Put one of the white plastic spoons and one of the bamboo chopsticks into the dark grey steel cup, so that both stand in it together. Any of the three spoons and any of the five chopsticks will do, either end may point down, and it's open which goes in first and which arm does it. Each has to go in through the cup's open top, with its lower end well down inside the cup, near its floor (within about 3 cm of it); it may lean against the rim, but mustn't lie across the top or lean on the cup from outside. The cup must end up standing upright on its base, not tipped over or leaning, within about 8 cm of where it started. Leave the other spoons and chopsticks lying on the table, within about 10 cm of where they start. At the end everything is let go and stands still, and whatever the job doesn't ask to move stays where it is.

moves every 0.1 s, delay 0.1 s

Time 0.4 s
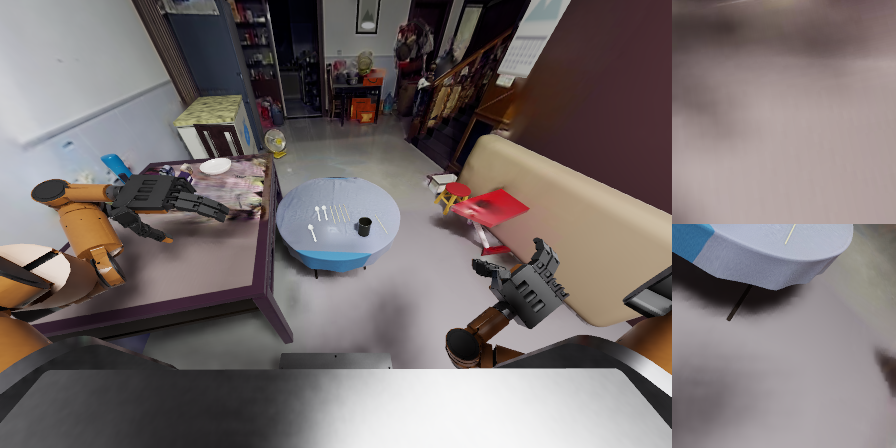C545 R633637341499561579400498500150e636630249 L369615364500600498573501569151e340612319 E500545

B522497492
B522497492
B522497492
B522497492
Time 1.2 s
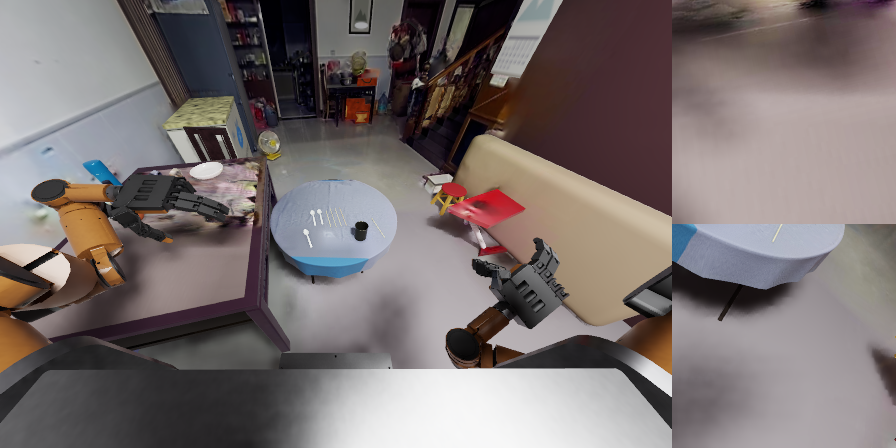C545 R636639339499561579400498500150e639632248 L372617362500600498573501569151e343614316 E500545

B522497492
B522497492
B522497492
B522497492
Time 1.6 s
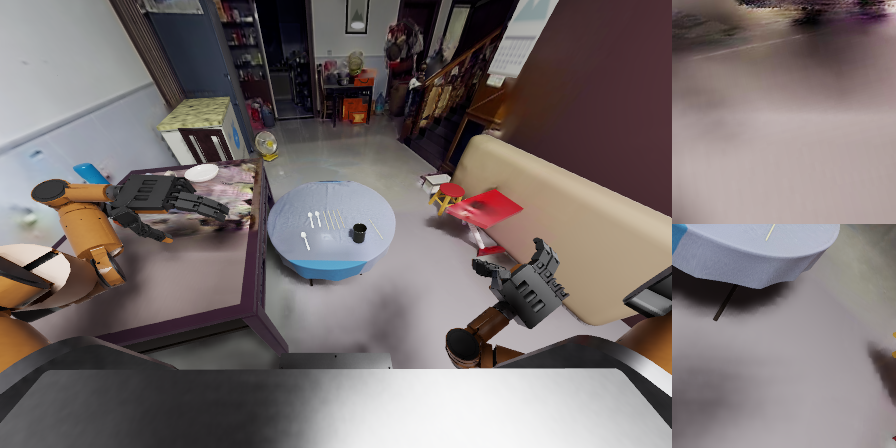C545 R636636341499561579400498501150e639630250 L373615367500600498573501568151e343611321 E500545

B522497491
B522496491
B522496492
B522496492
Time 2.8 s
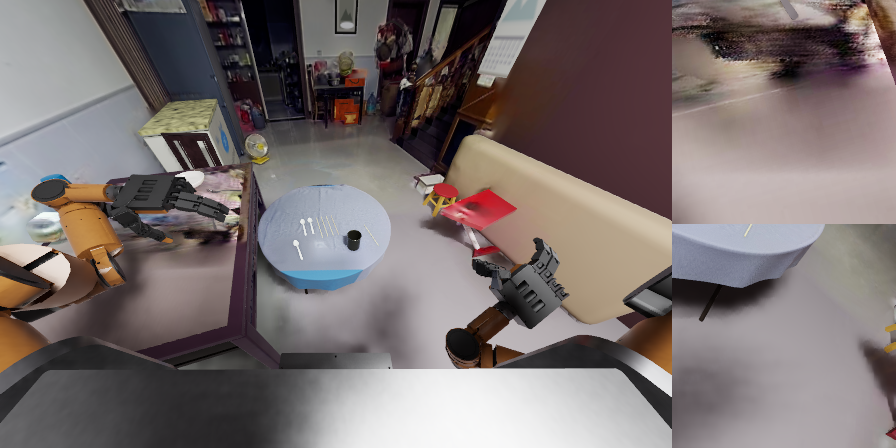C545 R637637340499561579400498500150e641631249 L373616363500600498572501569151e344612317 E500545

B522496492
B522497492
B522497492
B522497491
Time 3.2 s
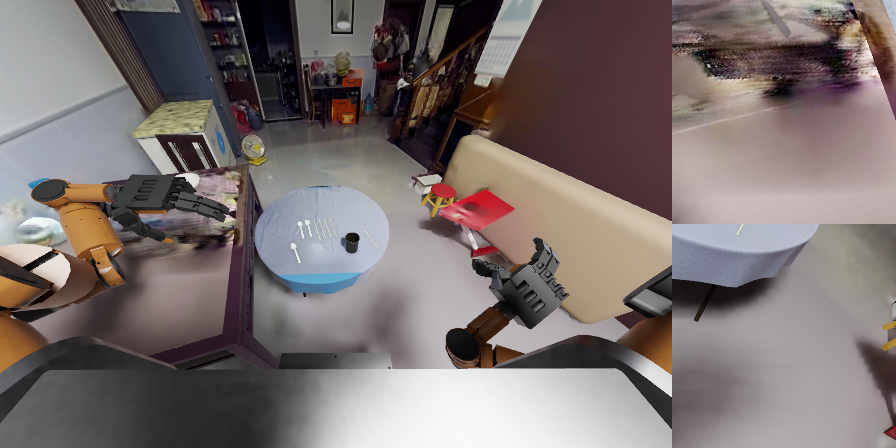C546 R637638336500561579400498501150e640631245 L374616362500600498573501568151e344613317 E500545

B522497491
B522497492
B522497492
B522497492
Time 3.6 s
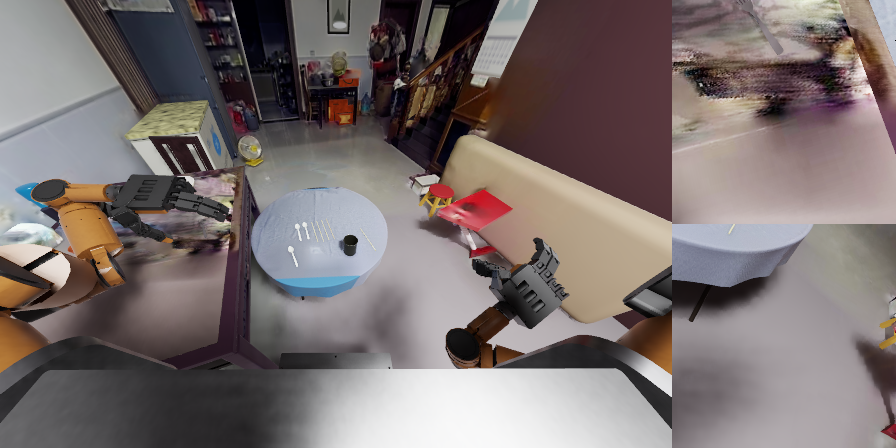C546 R636638336499561579400498500150e640631245 L373616360500600498573501569151e343613314 E500545

B522497492
B522497492
B522497492
B522496491
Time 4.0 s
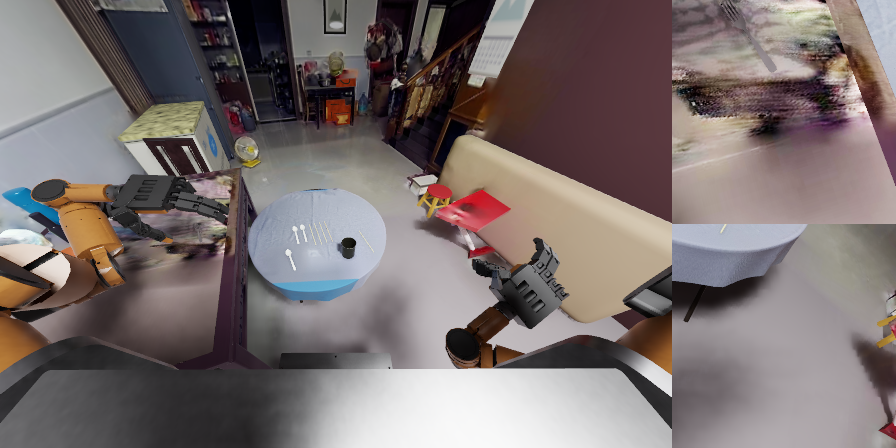C545 R631636340498561579400498499150e636629248 L368614361500600498572501569151e338611315 E500545

B522496492
B522496492
B522497491
B522497492
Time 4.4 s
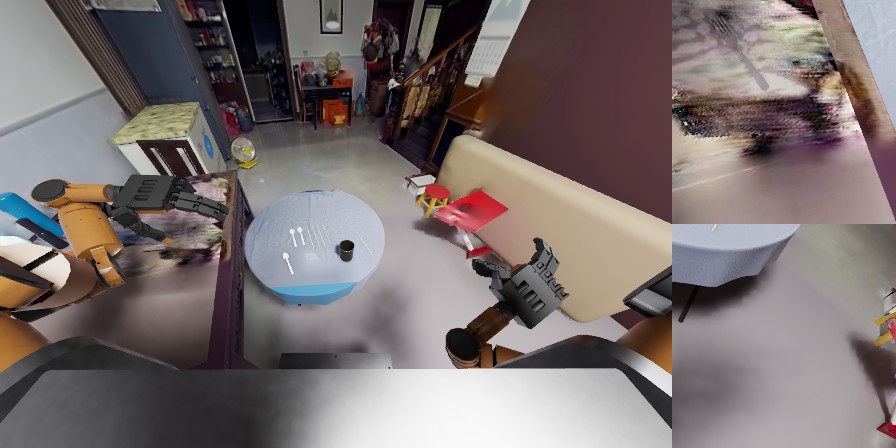C545 R637637335499561579400498500150e641631244 L374616358500600498572501569151e344612312 E500545

B522497492
B522497492
B522497492
B522497492
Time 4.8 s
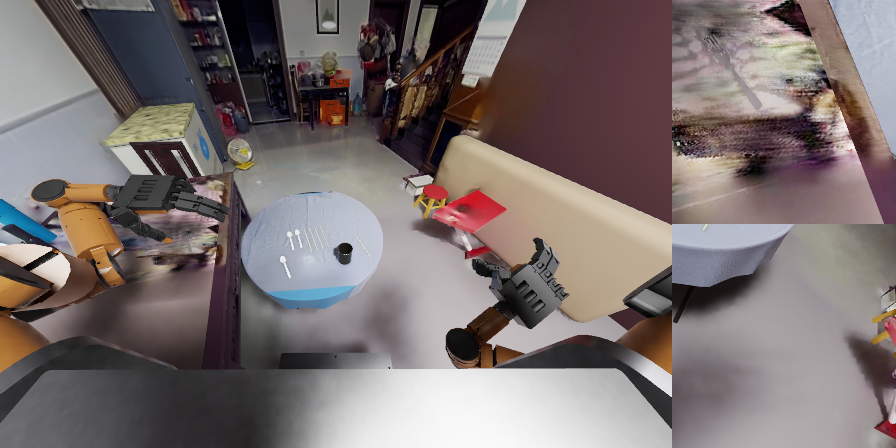C545 R635635341498561579400498499150e640628249 L372613361500600498572501569151e343610315 E500545

B522497491
B522497491
B522497492
B522497492
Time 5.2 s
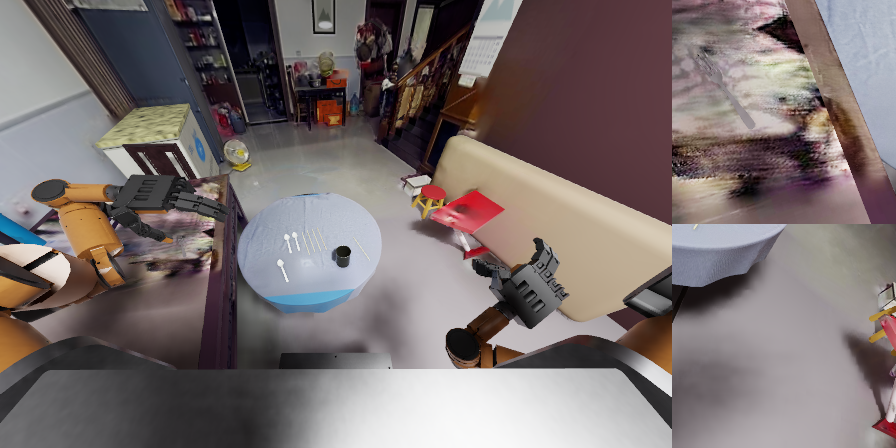C545 R637638342499561579400498500150e640631250 L374616366500600498573501569151e344612320 E500545

B522497492
B522497492
B522497492
B522497492
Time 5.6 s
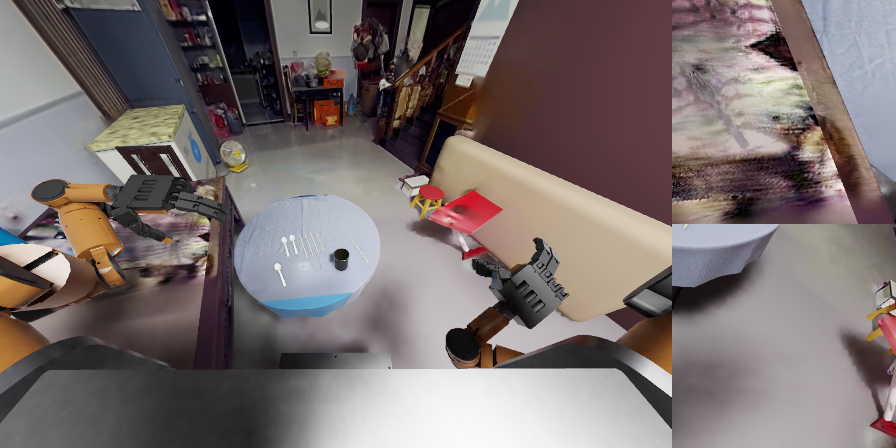C545 R635641339499561579400498500150e639634248 L372619364500600498573501569151e342616318 E500545

B523497491
B523497491
B523497491
B522497492
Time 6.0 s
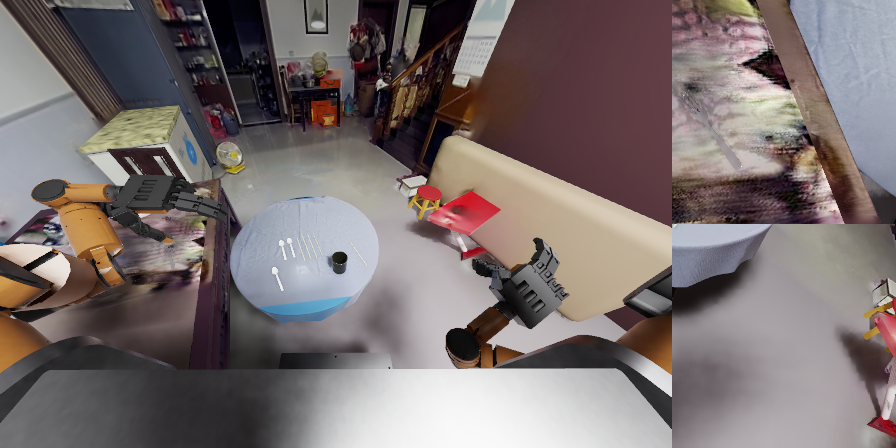C546 R636638337499561579400498500150e640631246 L373616361500600498573501569151e343612315 E500545

B522497492
B522497492
B522497492
B522497492
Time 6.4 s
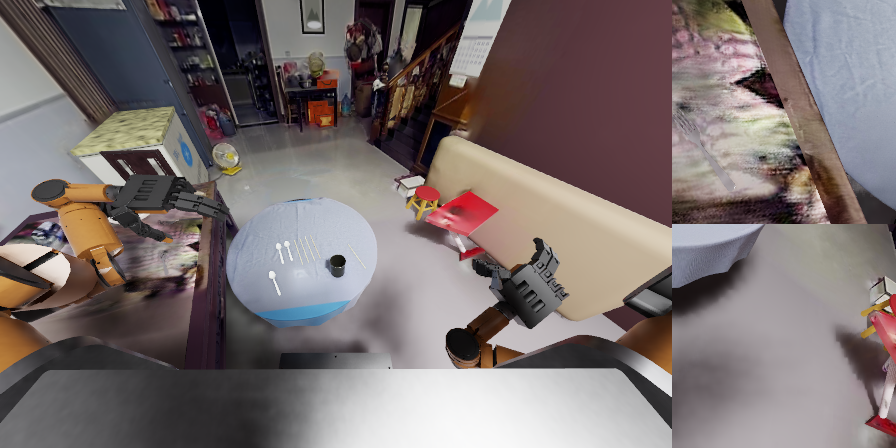C545 R636638339498561579400498499150e641631247 L373616360500600498572501569151e343613313 E500545

B522497492
B522497492
B522497492
B522497491
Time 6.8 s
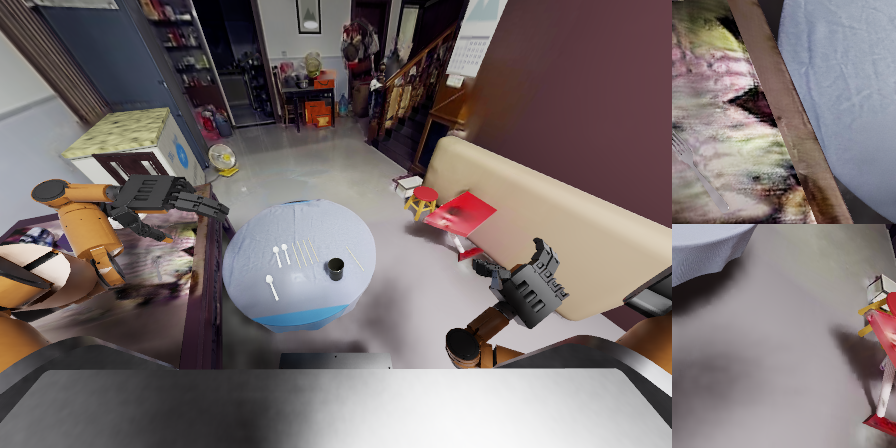C546 R634638338499561579400498500150e638631246 L370616360500600498572501569151e341613314 E500545

B522497491
B522497492
B522497492
B522497492
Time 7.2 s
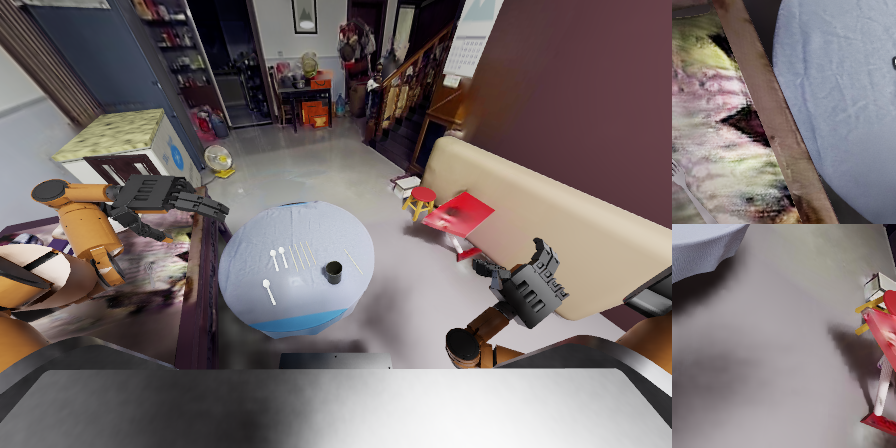C545 R636637339499561579400498500150e639630247 L372615362500600498573501569151e343612317 E500545

B522497492
B522497492
B523497491
B523497491
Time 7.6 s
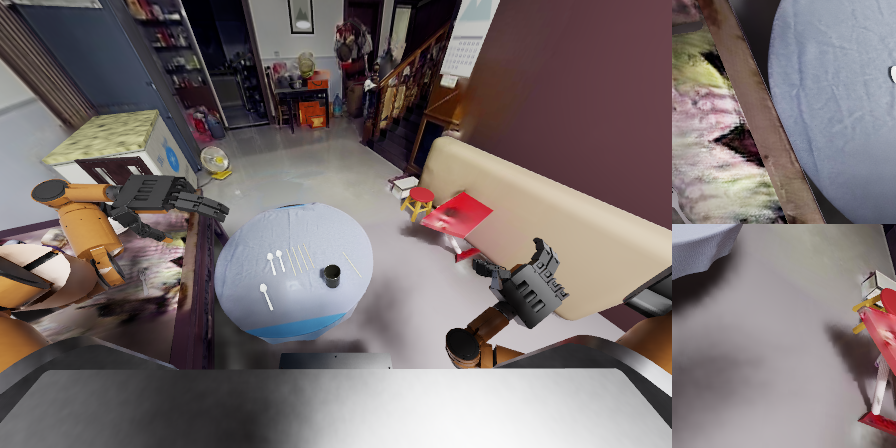C546 R632640339499561579400498500150e635633247 L368618363500600498573501569151e339615317 E500545

B523497492
B522497492
B522497492
B522497492
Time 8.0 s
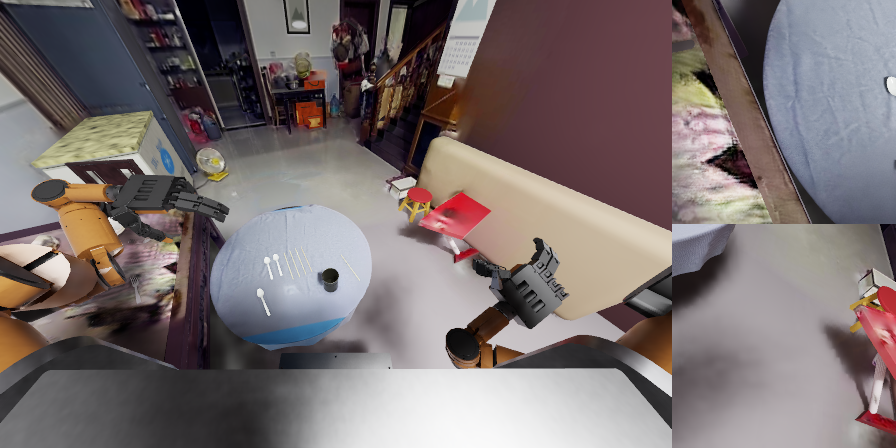C545 R634636338500561579400498501150e637630246 L371615364500600498573501568151e341611318 E500545

B522497492
B522497492
B522497491
B522497491
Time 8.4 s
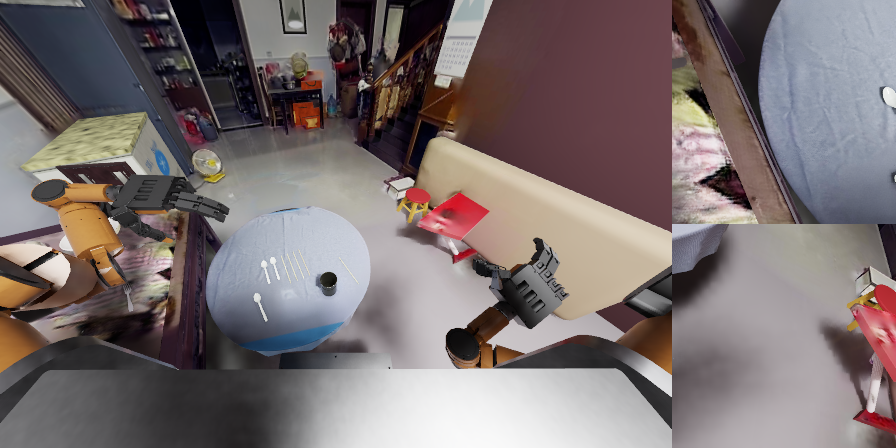C545 R635639340498561579400498499150e640632249 L372617362500600498572501569151e343614316 E500545

B522497492
B522497492
B522497492
B522497492
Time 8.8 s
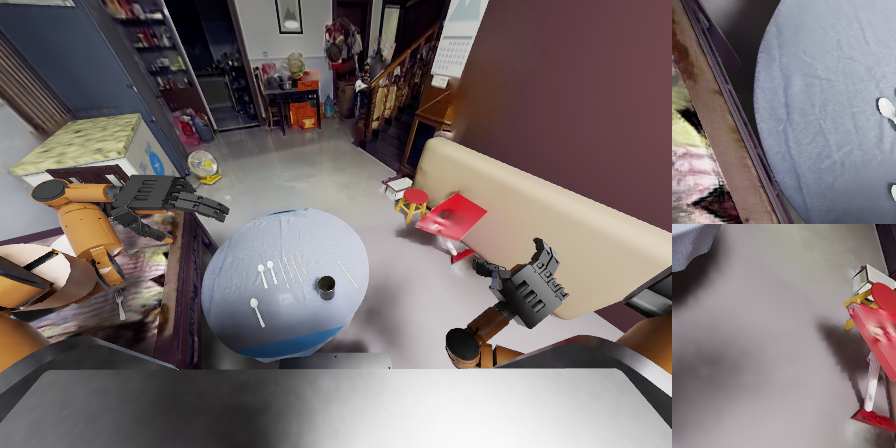C545 R636637339498561579400498500150e640630248 L372615361500600498572501569151e343612316 E500545

B523497492
B523498492
B523498492
B522498491
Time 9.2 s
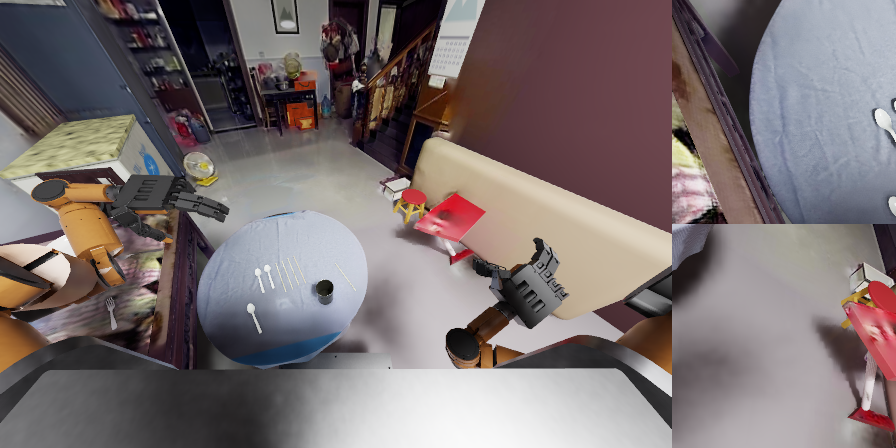C546 R632636335498561579400498499150e637629244 L369614356500600498572501570151e340611309 E500545

B522497492
B522497492
B522497491
B522497492
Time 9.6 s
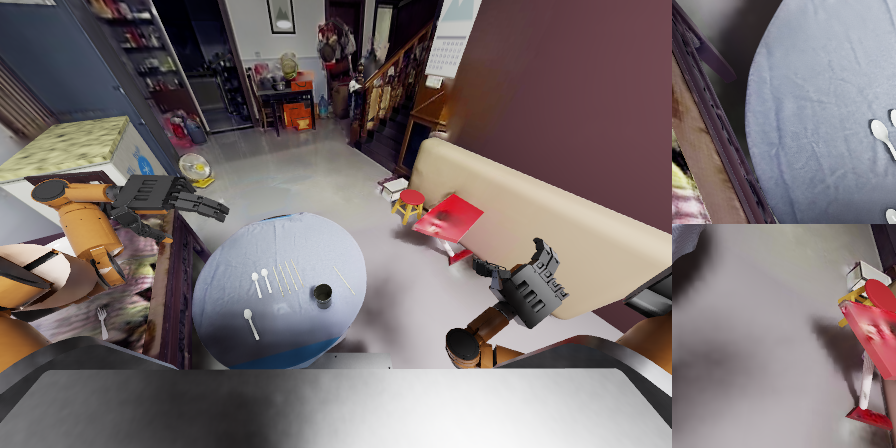C545 R636636342498561579400498499150e641629250 L373614362500600498572501569151e344611316 E500545

B522497492
B522497491
B522497492
B523497492
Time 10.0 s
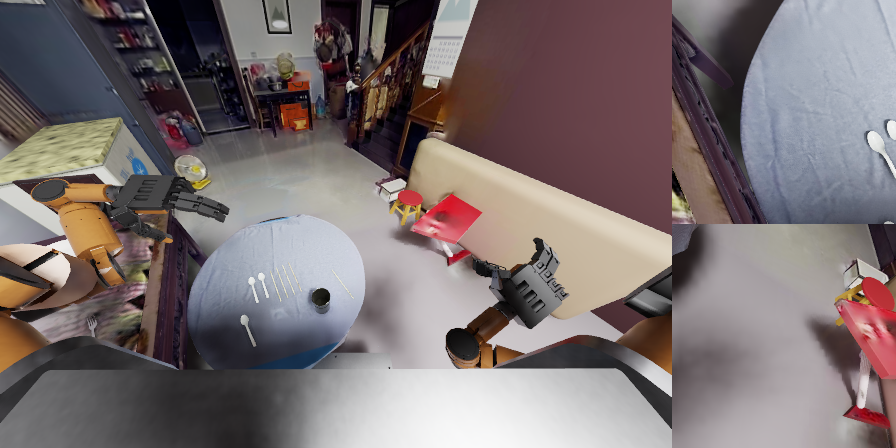C545 R634636337499561579400498501150e637629246 L370614363500600498573501568151e341611318 E500545

B523498492
B523498492
B522498492
B522497491
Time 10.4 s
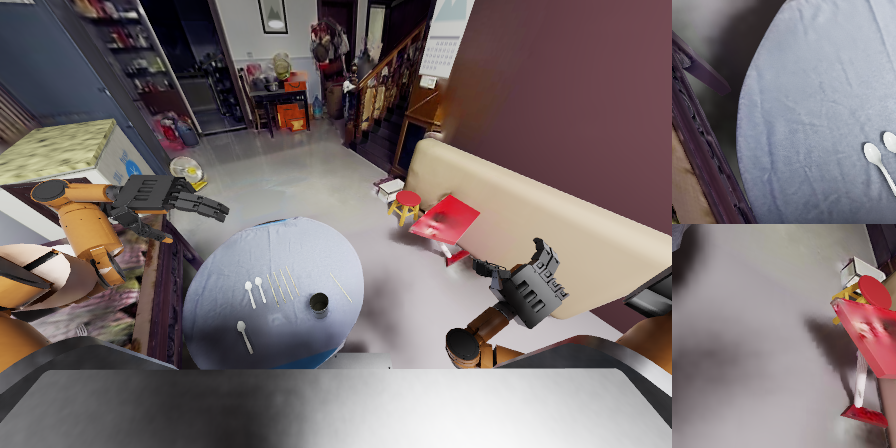C546 R635639336499561579400498500150e639633245 L372618360500600498573501569151e342614314 E500545

B522497491
B522497492
B522497492
B522497492
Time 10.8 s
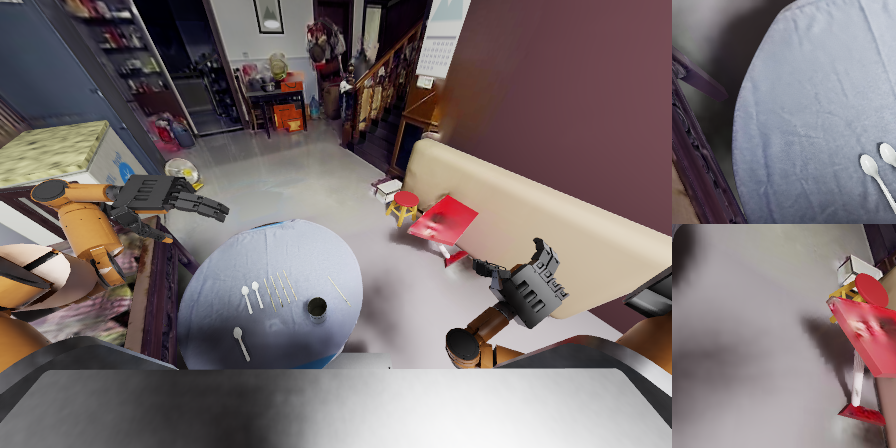C545 R630638339498561579400498499150e634631247 L367616360500600498572501569151e337613314 E500545

B522498492
B523498492
B518498493
B513498495
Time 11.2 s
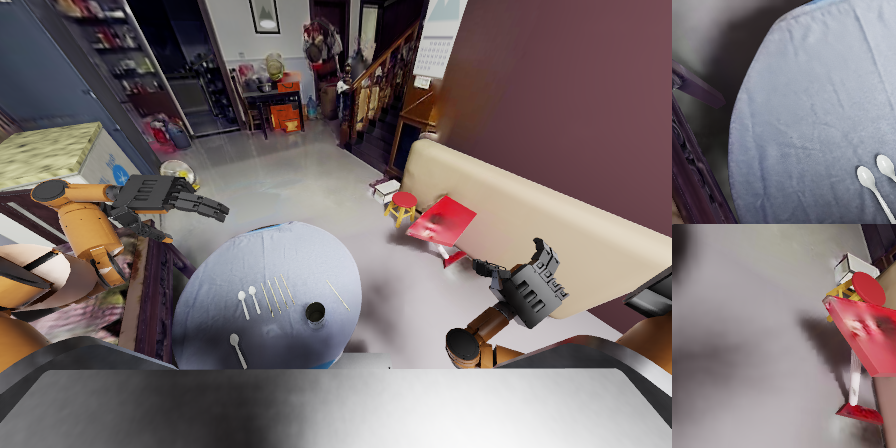C546 R634640333499561579400498500150e638634241 L371619357500600498573501569151e341615311 E500545

B508499497
hold
hold
hold
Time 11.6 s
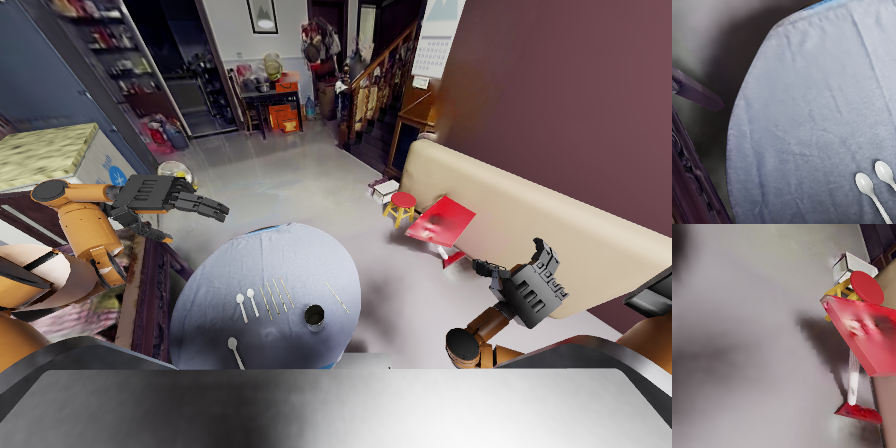C545 R634637340498561579400498500150e638630249 L371615363500600498572501569151e341612317 E500545

hold
L501502501e501500500
L504508502499502502500e502501501
L508516504499503504500e505501502
L511524505498505506500e508502502
L514532505497507508500e509501503
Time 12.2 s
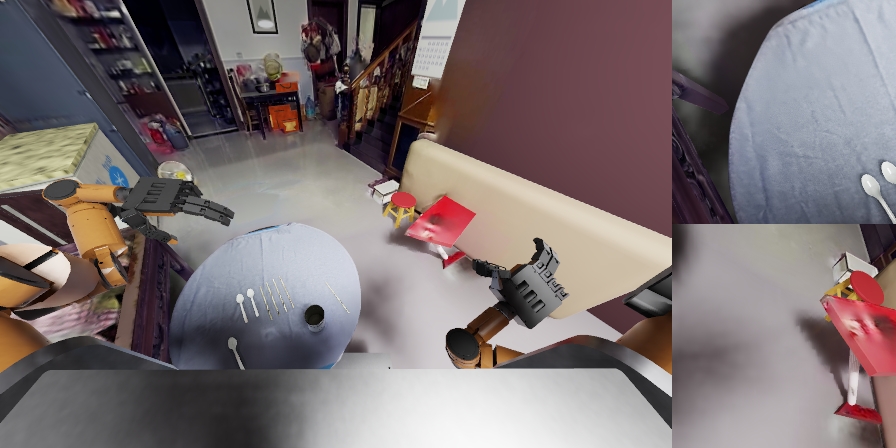C545 R634637340498561579400498500150e638630249 L373621364496600497575505566151e343612317 E500545

L517538504498509510500e511502503
L518543500498512512500e513501504
L518548496498515513500e514501505
L518550493499518515500e515500505
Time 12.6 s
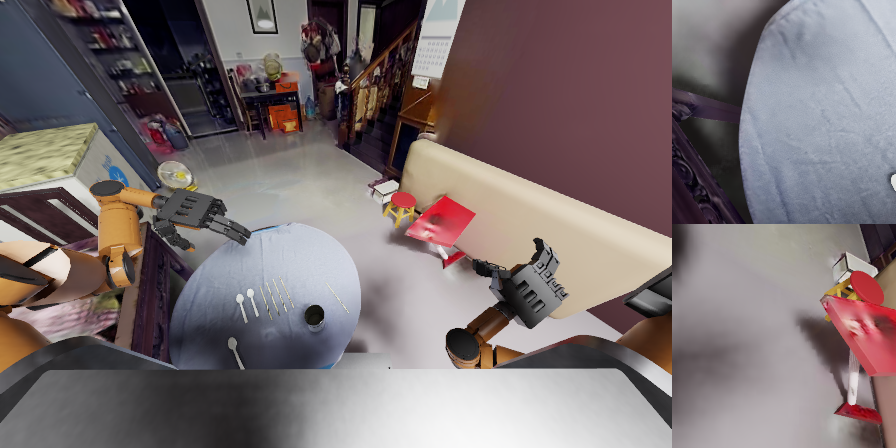C545 R634637340498561579400498500150e638630249 L380639365478597497582520553151e348613319 E500545

L515552489499521516500e516500505
L510553485499524516500e516499505
L505551482500526517500e516499504
L499548481500529517500e516498504
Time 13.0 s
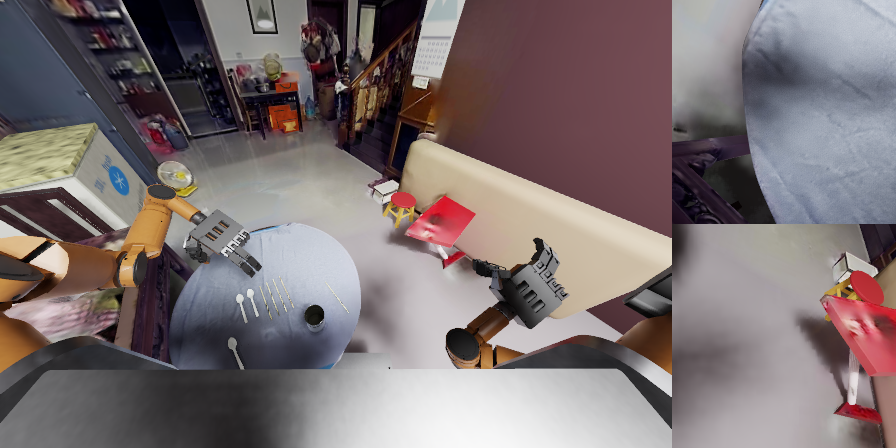C545 R634637340498561579400498500150e638630249 L385663360455589509588542523151e355612321 E500545

L493543482500531517500e515496505
L486537485500533517500e515496504
L480532488500535516500e514496504
L476525492499535515500e512496503
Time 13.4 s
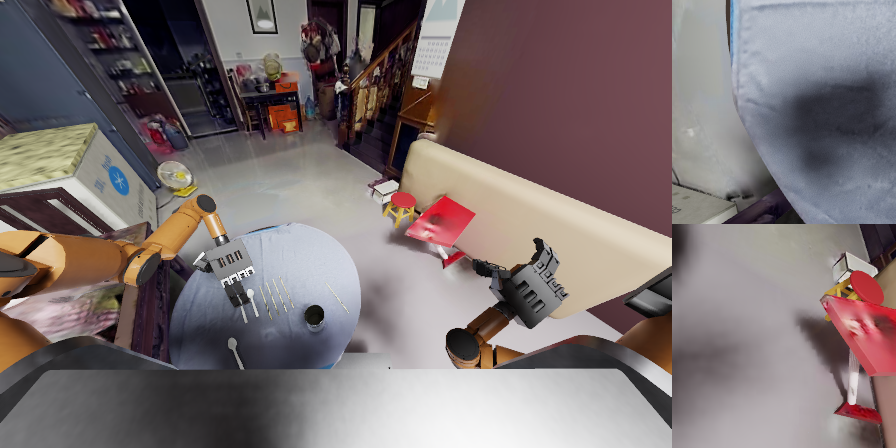C545 R634637340498561579400498500150e638630249 L381682353445575536575564481151e362611323 E500545

L472519497498534515500e512495503
L470512503498533515500e510495503
L470506508497532514500e509494504
L471501512496529514500e509494504
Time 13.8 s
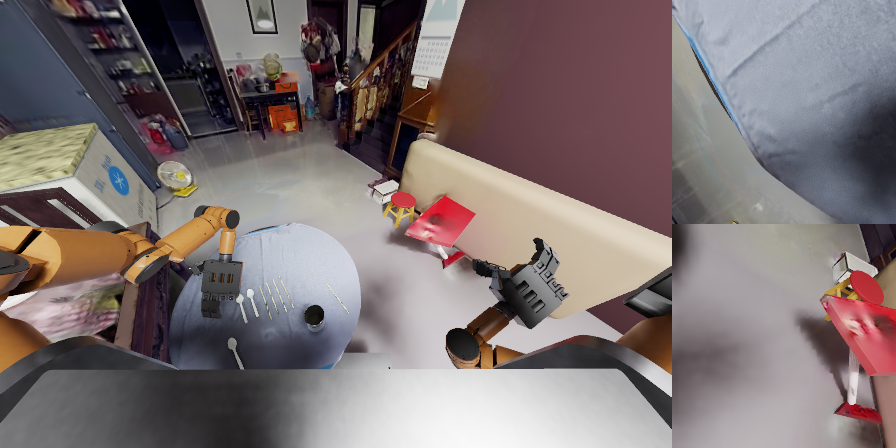C545 R634637340498561579400498500150e638630249 L368689353456565561538576447151e367609324 E500545

L473497515496526513500e508495503
L476494516497523512500e505495503
L481493515497519510500e504495503
L485493514497515509500e504496502
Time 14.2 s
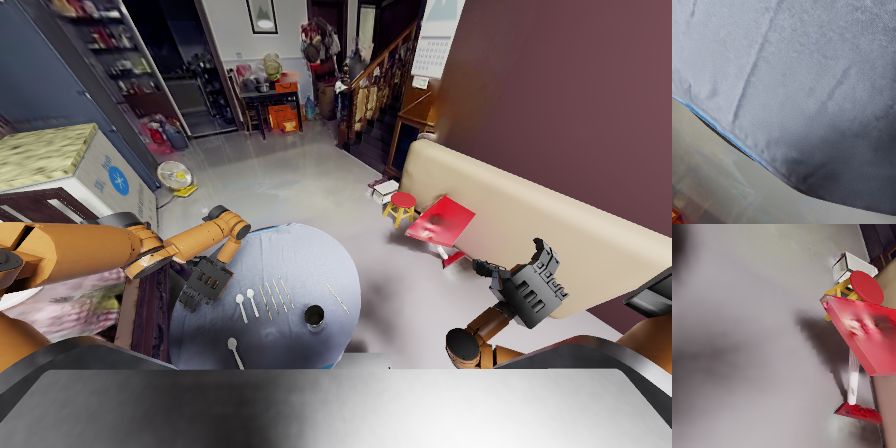C545 R634637340498561579400498500150e638630249 L356688359470563572500576435151e369607326 E500545

L489494510498510507500e504498502
L495496506499506503500e501499501
L498499502e500499500
hold
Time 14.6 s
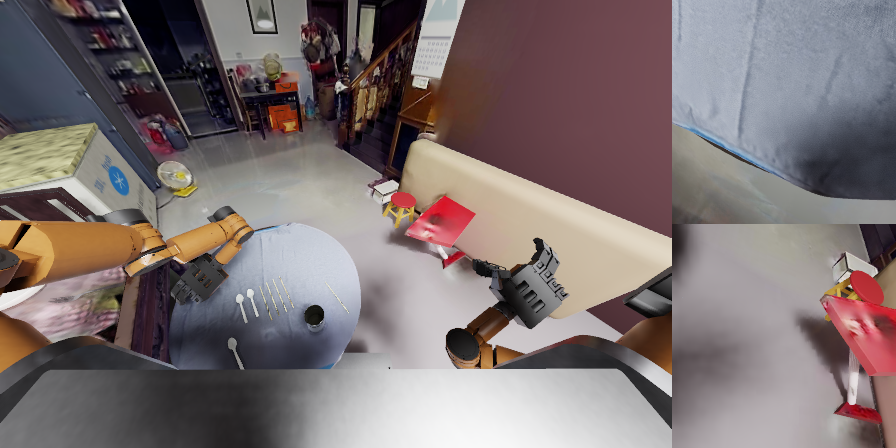C545 R634637340498561579400498500150e638630249 L353686363475562574485573433151e370606326 E500545

hold
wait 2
L501501500499501500500e503500500
L503504499497503501500e506502498
L506507497496506501500e509506496
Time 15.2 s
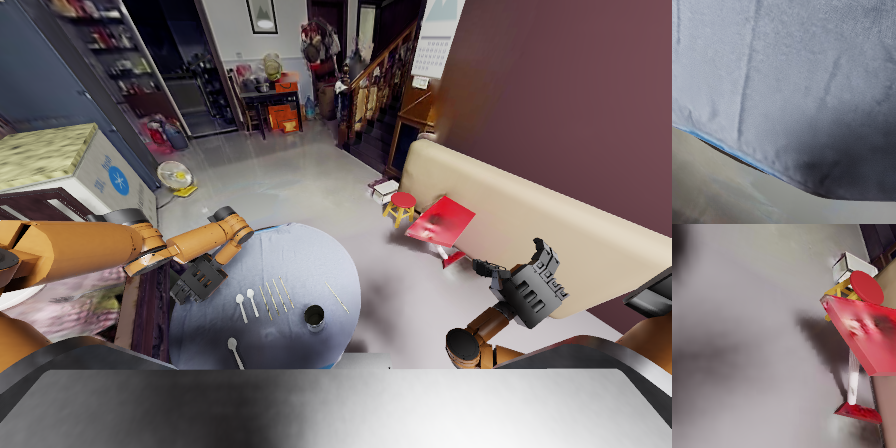C545 R634637340498561579400498500150e638630249 L353686363476563574484572433151e371606326 E500545

L509510495494510501500e510508493
L510513493491513503500e514510491
L513515491489515503500e518512488
L517515489488517503500e519513486
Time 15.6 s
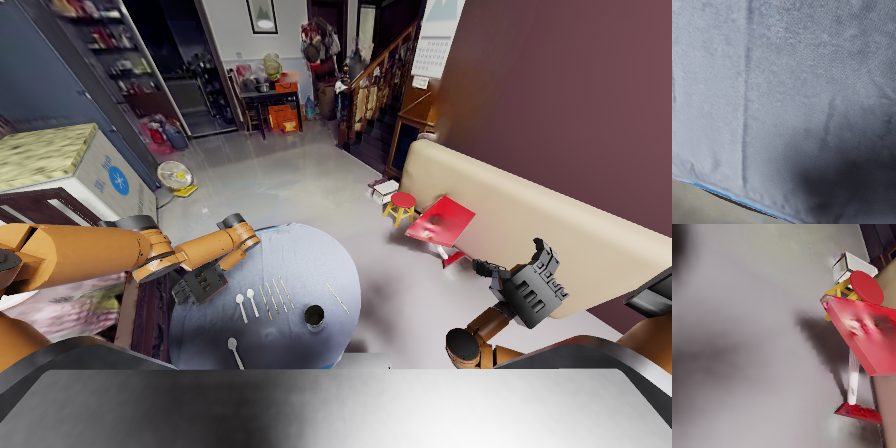C545 R634637340498561579400498500150e638630249 L356690361485569570472565430151e376609323 E500545

L518515487487518504500e521513484
L519514485485519505500e523513482
L521513482484519506500e525513480
L523511481484519506500e525512478
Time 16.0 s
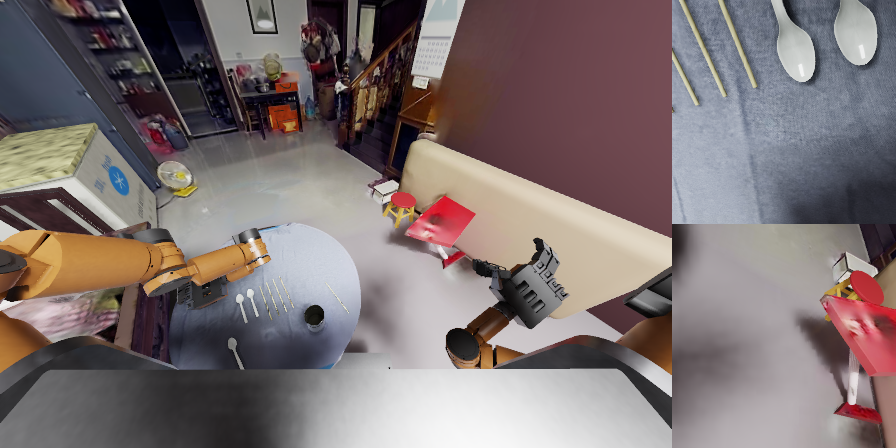C545 R634637340498561579400498500150e638630249 L364697355499584554445545429151e385615315 E500545

L524509480484519506500e523510477
L523506479484519507500e524508477
L522503480484518508500e524507477
L522501481484516508500e525505477
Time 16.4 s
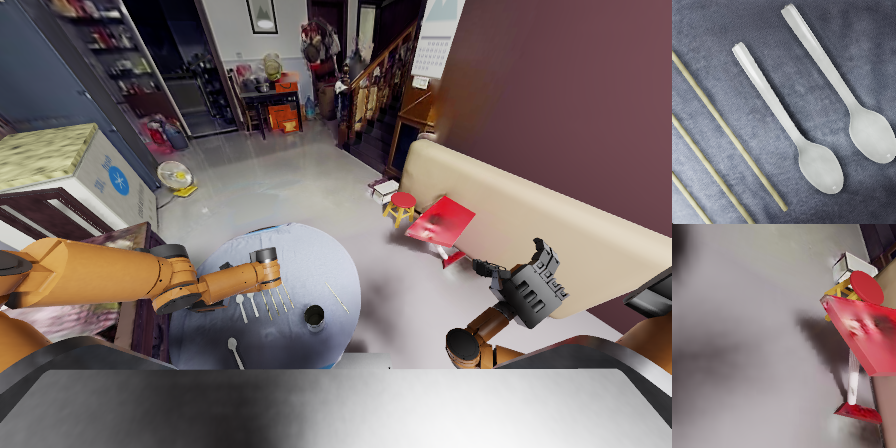C545 R634637340498561579400498500150e638630249 L374700347502595530422520441151e395619306 E500545

L522499481485515508500e522503478
L520496483488514508500e518502480
L518495485489512507500e516501482
L515495487490509506500e513501485
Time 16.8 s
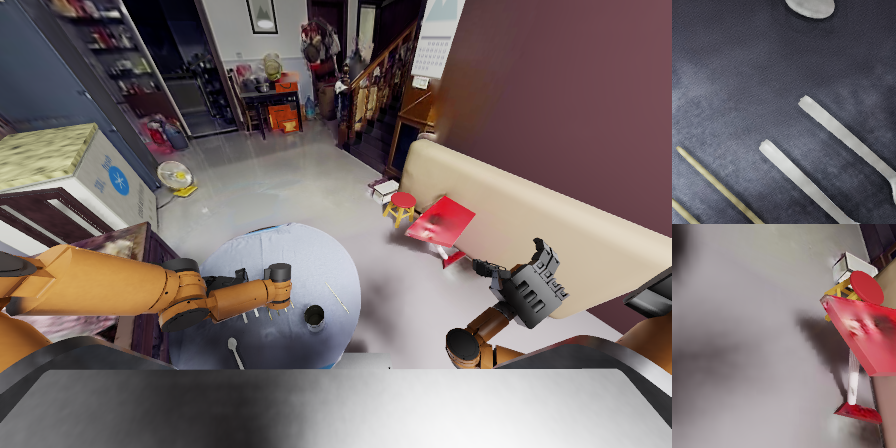C545 R634637340498561579400498500150e638630249 L382700340495599511410501456151e404621297 E500545

L513495490493507505500e511500487
L509495493495506504500e507500491
L505497495497503502500e502500495
L502499499e502500498
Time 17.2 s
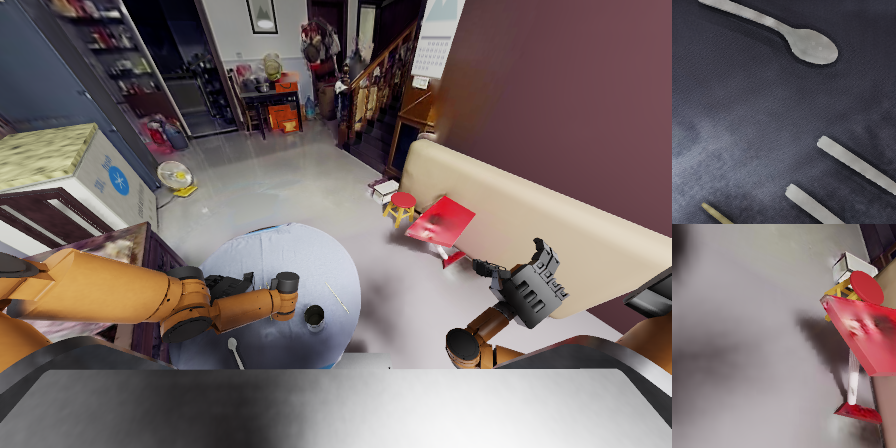C545 R634637340498561579400498500150e638630249 L388697335488599500406488467151e409621292 E500545

hold
hold
hold
hold
L502506498500501500460
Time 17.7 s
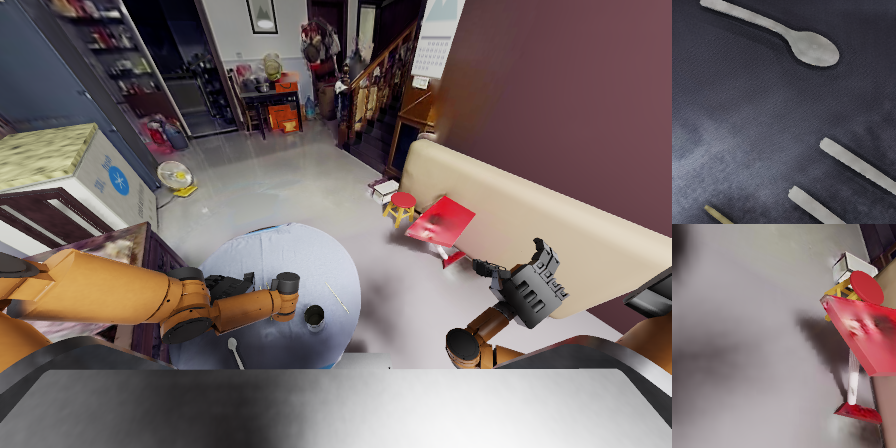C545 R634637340498561579400498500150e638630249 L388697335488599500406488468151e410621291 E500545

L503512496500500500460
L503512494499499500460
R500502500e502511500 L502514496500500500460e516502500
L503513495499500501471
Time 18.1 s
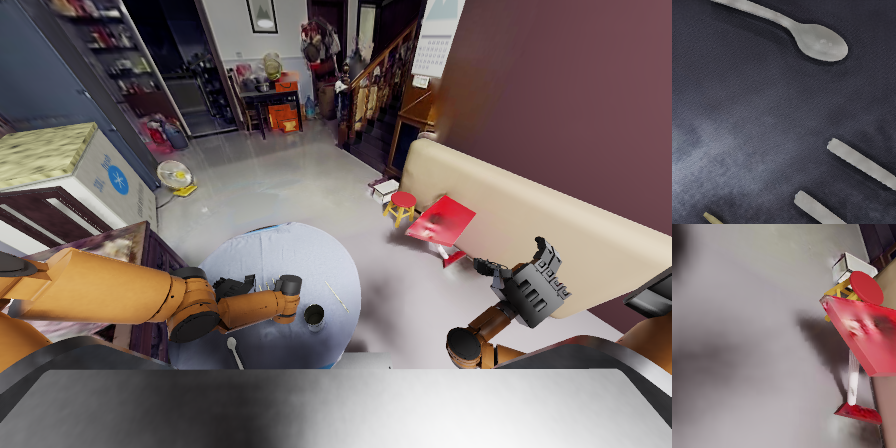C545 R635635338499561579400498501150e639630246 L390699335488599500406488469072e415618292 E500545

L503512496499500500471
L502512497
R500496500 L502513497
R500497500 L502514497
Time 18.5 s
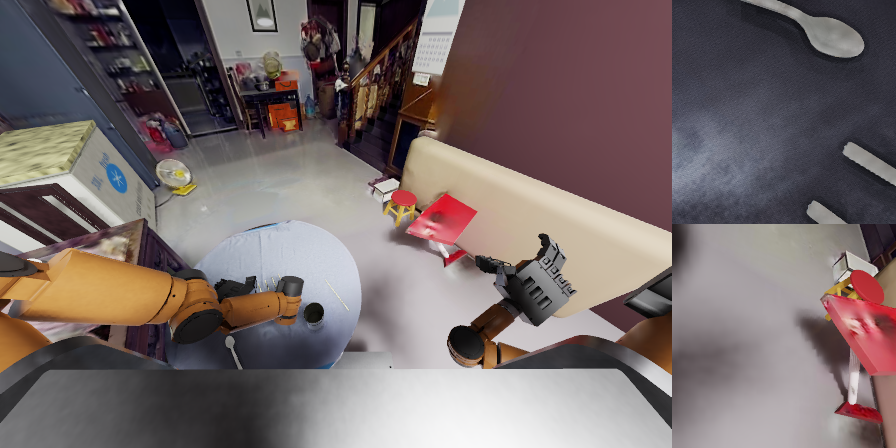C545 R636630339498562579400498498150e642629248 L391698328488599499406488467043e419615287 E500545

R500496500 L502513497
R500495500 L502511498
R500495500 L501510498
R500495499 L501508498
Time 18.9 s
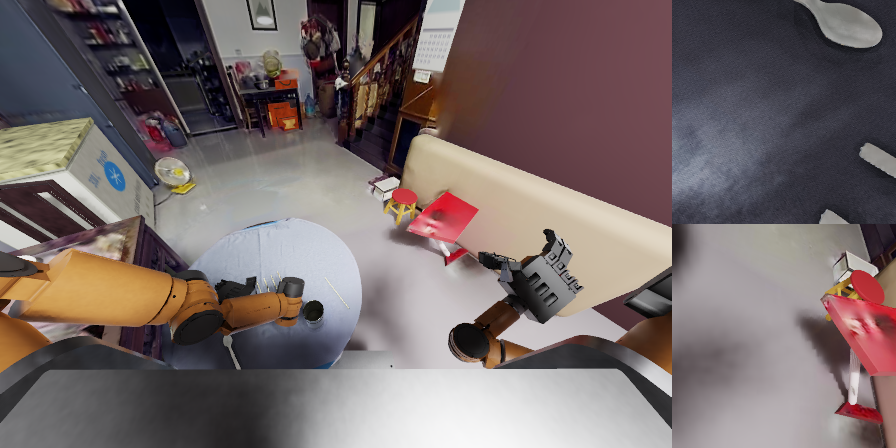C545 R636627337499561579400498500150e641630247 L392699330488599500406488469043e419617288 E500545

R501494499 L501508497
R501497500 L501509499
R500497500 L500507499
R500496500 L500506499
